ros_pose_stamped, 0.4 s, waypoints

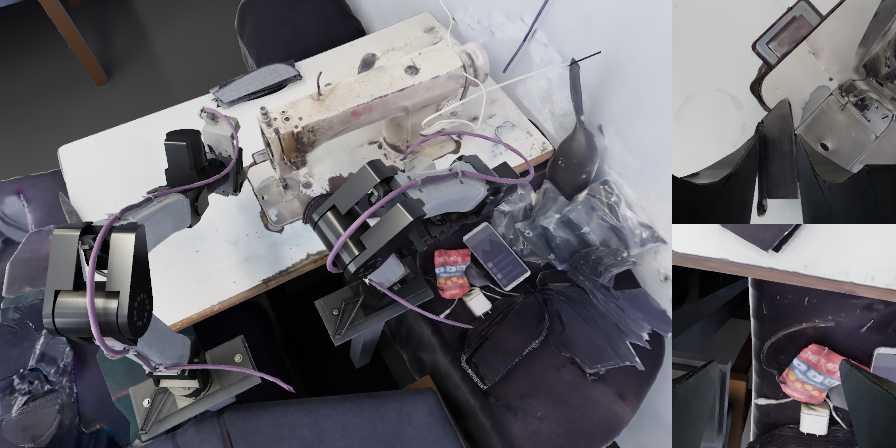R 67 -341 47, 45 10 -89, 17 -99 -2, 86. L 352 -38 75, 57 -60 -56, -71 -71 4, 26. Camera -203 -9 857, 40 -19 -90, -44 -90 -1
right_pose: {position: {x: 0.0671, y: -0.3413, z: 0.0469}, orientation: {x: -0.968, y: -0.079, z: -0.237, w: 0.032}}
right_gripper: {position: 0.0858}
left_pose: {position: {x: 0.3517, y: -0.0380, z: 0.0751}, orientation: {x: 0.821, y: -0.330, z: 0.423, w: 0.196}}
left_gripper: {position: 0.0255}

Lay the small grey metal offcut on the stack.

right_pose: {position: {x: 0.0216, y: -0.3782, z: 0.0305}, orientation: {x: -0.972, y: 0.058, z: -0.227, w: -0.008}}
right_gripper: {position: 0.0868}
left_pose: {position: {x: 0.2680, y: -0.0366, z: 0.1128}, orientation: {x: 0.823, y: -0.311, z: 0.412, w: 0.237}}
left_gripper: {position: 0.0185}
